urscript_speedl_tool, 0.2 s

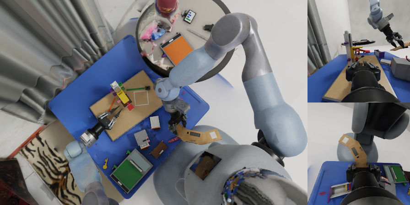R 135 1203 45, 25 80 -54, -69 -24 -68, 58. L -170 1233 160, 67 21 71, 72 8 -69, 20. Camera 1304, 0 99 15, 100 0 0

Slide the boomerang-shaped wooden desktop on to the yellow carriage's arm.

speedl(in_tool([0.003, 0.021, -0.025, -0.36, -0.01, 0.59]), a=5) # right
rq_move(213) # right
speedl(in_tool([-0.001, 0.008, 0.005, -0.02, -0.01, -0.02]), a=5) # left
rq_move(207) # left
